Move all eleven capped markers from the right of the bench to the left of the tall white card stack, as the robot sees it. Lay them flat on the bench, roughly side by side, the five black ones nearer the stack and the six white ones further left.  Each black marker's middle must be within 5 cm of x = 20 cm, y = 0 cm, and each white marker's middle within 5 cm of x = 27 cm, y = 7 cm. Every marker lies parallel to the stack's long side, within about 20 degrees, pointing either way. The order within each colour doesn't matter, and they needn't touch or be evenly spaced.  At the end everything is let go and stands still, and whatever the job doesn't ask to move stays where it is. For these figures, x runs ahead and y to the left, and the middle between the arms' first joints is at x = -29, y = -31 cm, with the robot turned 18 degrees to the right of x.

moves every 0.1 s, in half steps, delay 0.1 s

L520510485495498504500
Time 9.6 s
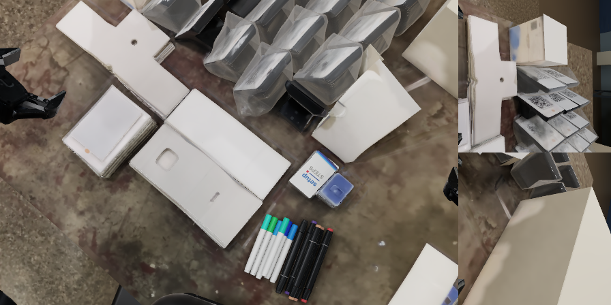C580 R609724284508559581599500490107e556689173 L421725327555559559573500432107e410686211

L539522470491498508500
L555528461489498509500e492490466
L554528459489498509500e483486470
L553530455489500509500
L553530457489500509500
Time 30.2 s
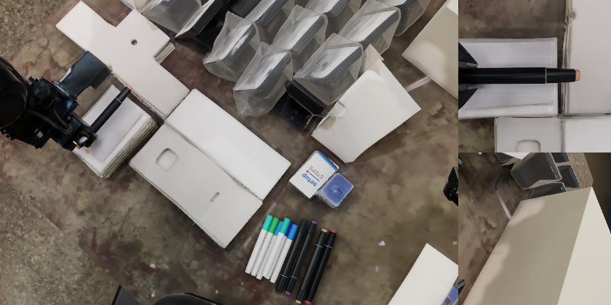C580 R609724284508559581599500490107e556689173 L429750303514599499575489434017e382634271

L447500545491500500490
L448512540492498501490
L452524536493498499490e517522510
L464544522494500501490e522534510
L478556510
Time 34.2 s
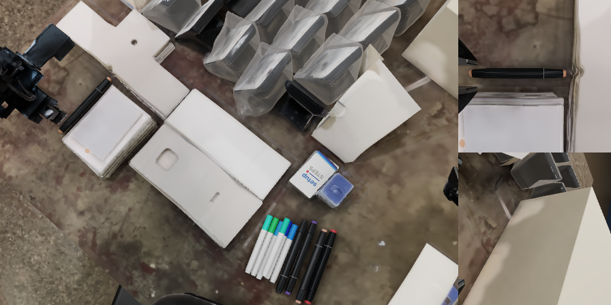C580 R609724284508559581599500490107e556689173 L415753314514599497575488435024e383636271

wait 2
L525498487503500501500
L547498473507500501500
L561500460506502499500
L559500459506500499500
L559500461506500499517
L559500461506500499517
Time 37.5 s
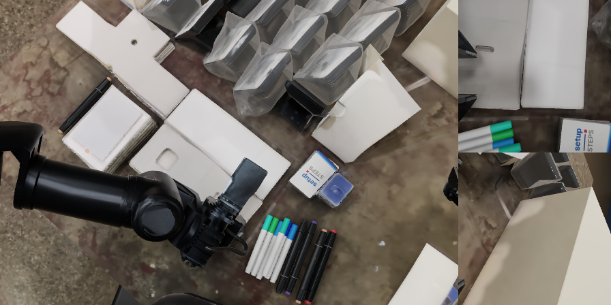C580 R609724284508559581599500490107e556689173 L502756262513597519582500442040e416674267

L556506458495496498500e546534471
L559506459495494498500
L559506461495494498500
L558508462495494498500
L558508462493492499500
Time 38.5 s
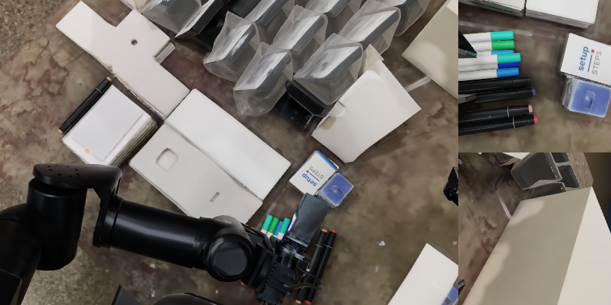C580 R609724284508559581599500490107e556689173 L531759243516598511588491453040e441684255

L530504478497496497500
L532506479497494499500
L537504475495494498500
L521504484
L515504489
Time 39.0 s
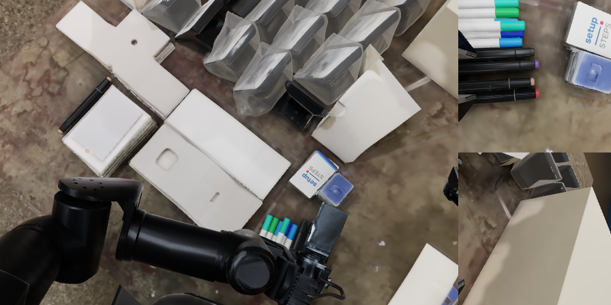C580 R609724284508559581599500490107e556689173 L538760239517598509589489456040e448686251

L517504488499498498500
L518502486499496498500
L514504487
L512504488497498499500
L509504492
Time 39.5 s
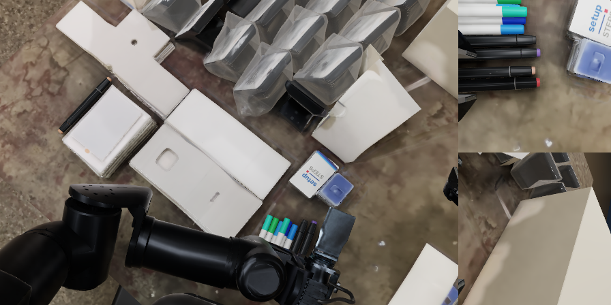C580 R609724284508559581599500490107e556689173 L542760237518598508590487458040e451686249

L508504492
L511502491
L509502492497498499500e513496505
L504502494e508496508
hold
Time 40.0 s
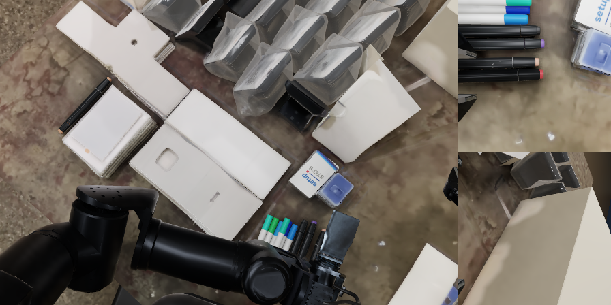C580 R609724284508559581599500490107e556689173 L544761235518598507590486459040e453686249

hold
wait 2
L499514503497498503500
L501526506494496507500
L503524507494496507500
L505514507
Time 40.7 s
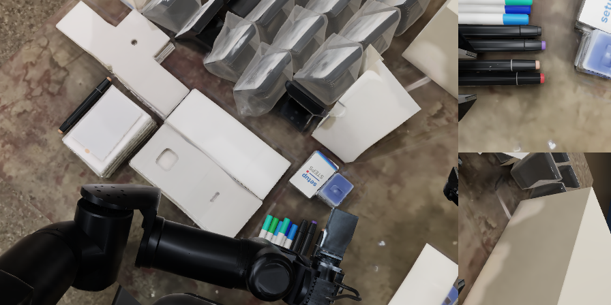C580 R609724284508559581599500490107e556689173 L543765236515599504591488461040e454685249

L502512504
L501512502
L502512499
L501508497
L501508497
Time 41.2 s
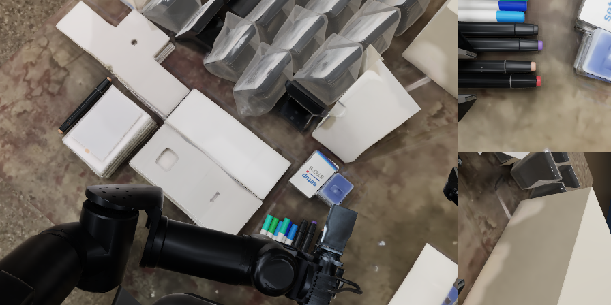C580 R609724284508559581599500490107e556689173 L544767237514599504592488462040e456685249

L501510497
L500508496
L500506496
L500504496
L500502496
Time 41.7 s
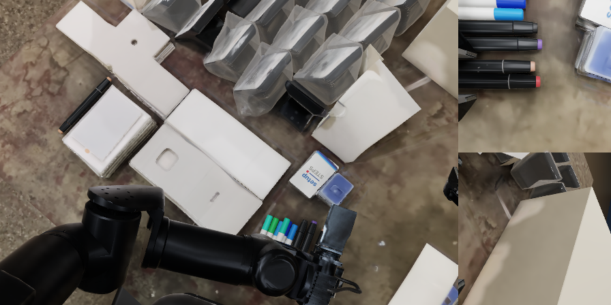C580 R609724284508559581599500490107e556689173 L544769237514599504592488462040e457685248

L500500496e503496507
L500500496
hold
L503508501
L502516499
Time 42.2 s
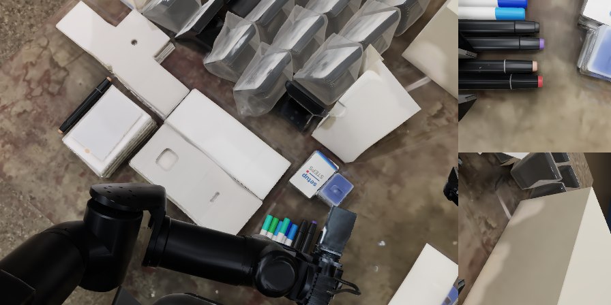C580 R609724284508559581599500490107e556689173 L544770236515599504591488462040e457684249

L497514499498500501484
L496506502499500503484
L500500504501500502489
L501500502501500502493
L500502500501500502493
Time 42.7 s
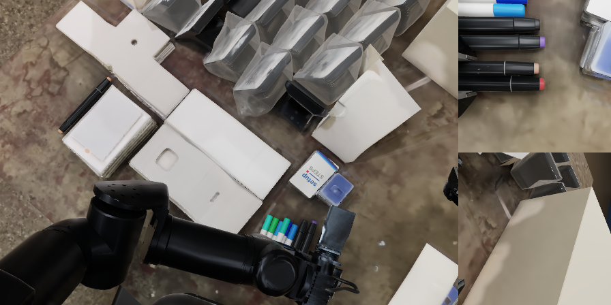C580 R609724284508559581599500490107e556689173 L544771236514599503591488461032e458684250

L500502500501500502493
L500478500500500500468
L500454500
L503442501
L503442503
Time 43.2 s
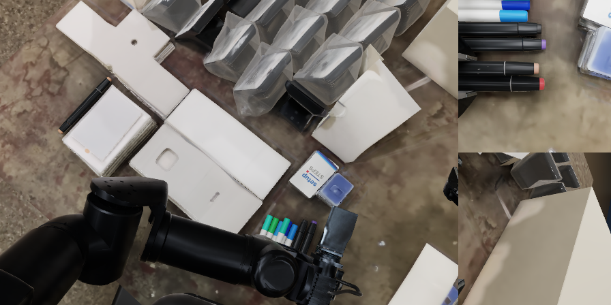C580 R609724284508559581599500490107e556689173 L543763236514599503591488461032e456683252

L503464503
L503488503
hold
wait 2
L474496520503504503490
L451492537508508503490
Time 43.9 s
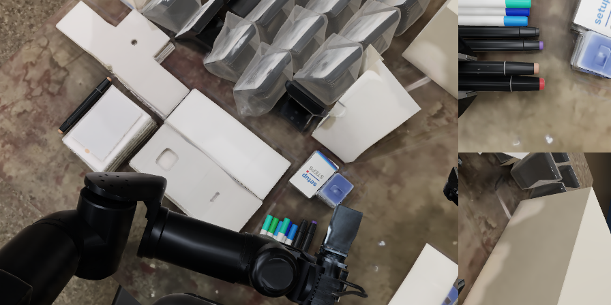C580 R609724284508559581599500490107e556689173 L541759238514599505591489460032e452683255

L448494540508508503490
L448494536507510501490
L442490538507512501490
L446492536508510503490
L449492538510508502490
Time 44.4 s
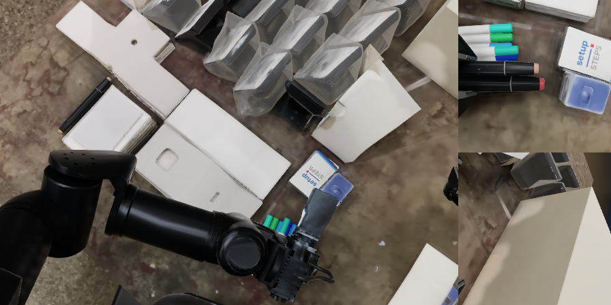C580 R609724284508559581599500490107e556689173 L527758248512599510588494452032e440680262

L444492537509510500490
L444494537507510501490
L446492536507510501490
L444492537507510501490
L448494536507508501490
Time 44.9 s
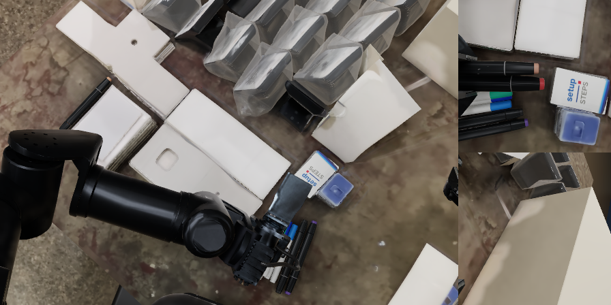C580 R609724284508559581599500490107e556689173 L515756257513598515584498446032e429676268

L449494538505506502490
L442494538504506500490
L444496537
L443498535
L444498537
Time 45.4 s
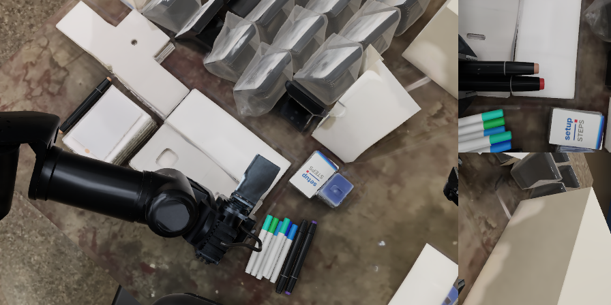C580 R609724284508559581599500490107e556689173 L502755266513598517582499443032e417670271

L447500538503502501490
L448498540
L443498540
L445498539e456478495
L448498540e458480494
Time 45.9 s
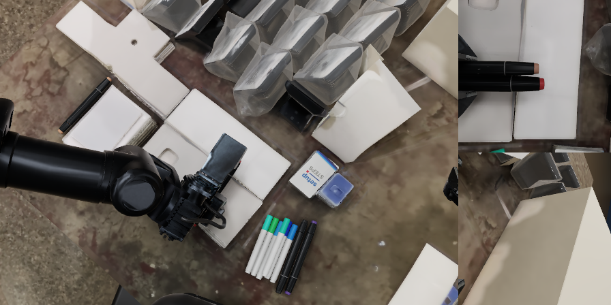C580 R609724284508559581599500490107e556689173 L487755277513597519581500442032e405662273

L444498537
L443498535
L447494538499502503490
L444492542
L447492543501502502490
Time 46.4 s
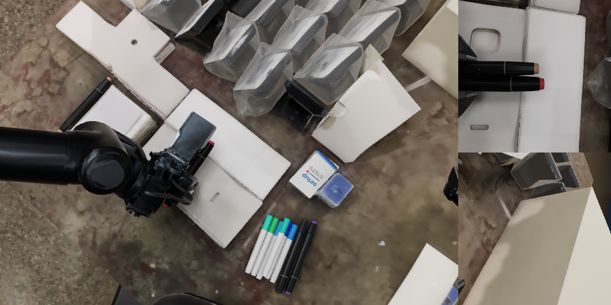C580 R609724284508559581599500490107e556689173 L475754284513598517581499441032e397656272

L444490542499504503490
L444488542497506503490
L446488545
L447488543499504503490
L441488541496506502490
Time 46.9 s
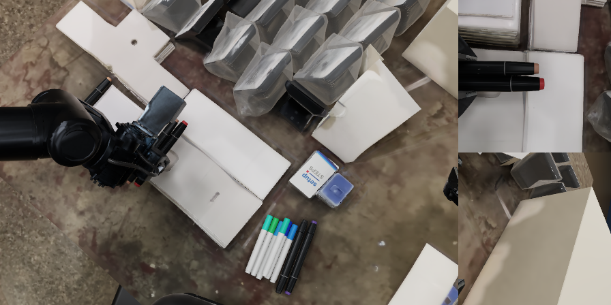C580 R609724284508559581599500490107e556689173 L462752293512598514578499437032e391649272

L445488544e479480492
L445492544498502501490e481484491
L442496538493502499490
L442496538494502501490
L445496544496500500490
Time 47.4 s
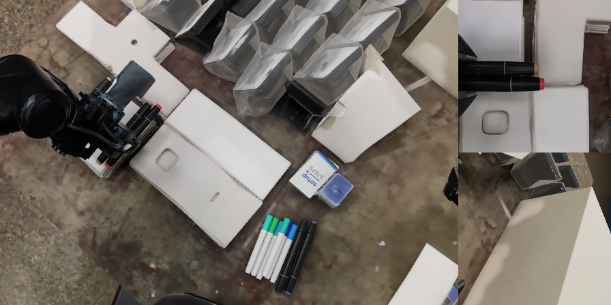C580 R609724284508559581599500490107e556689173 L447750304513599508575495435032e386643271

L443498544495500498490
L443498540496500500490
L443498540496500500490
L441500541492500497490
L441500539493500499490
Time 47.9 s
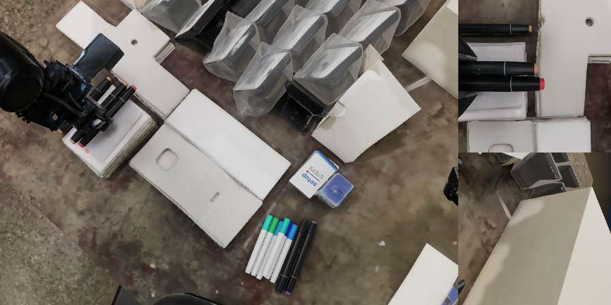C580 R609724284508559581599500490107e556689173 L435750313516599503574490434032e385640272

L442504538
L443508540496500500490
L446508536496498500490
L455524537
L459540535
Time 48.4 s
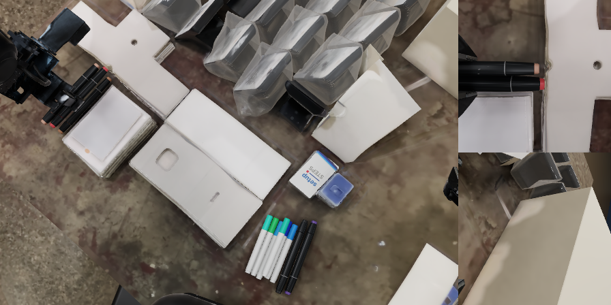C580 R609724284508559581599500490107e556689173 L421752323517599500575487435032e387641273

L465540526
L476550510e525538502
L488556503e529544501
L498554494
L495544498
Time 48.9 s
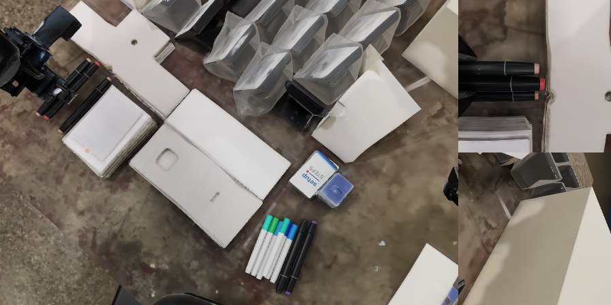C580 R609724284508559581599500490107e556689173 L416764327517599500575487435032e393647275

L497526499
L498522496
L498522496
L498524494
L498516494
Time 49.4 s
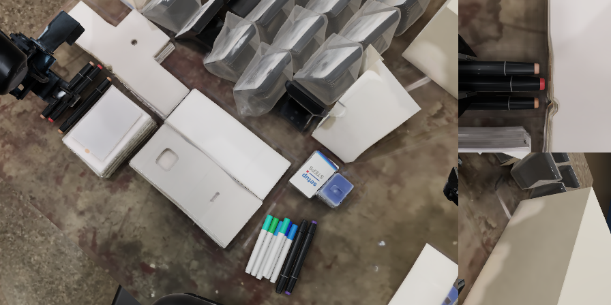C580 R609724284508559581599500490107e556689173 L416770327517599500575487435032e396652275

L500512496
L502512495
L503510492
L504506489
L507504491
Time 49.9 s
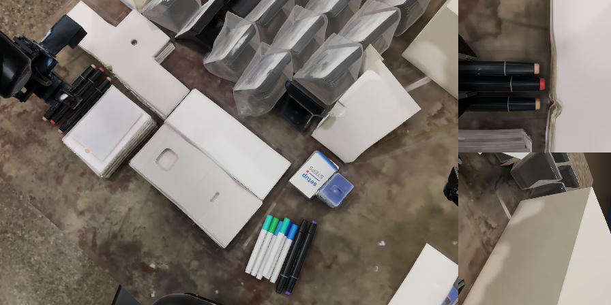C580 R609724284508559581599500490107e556689173 L417771326517599500575488435032e398653275

L508502488
L503502492
L500502496
hold
hold
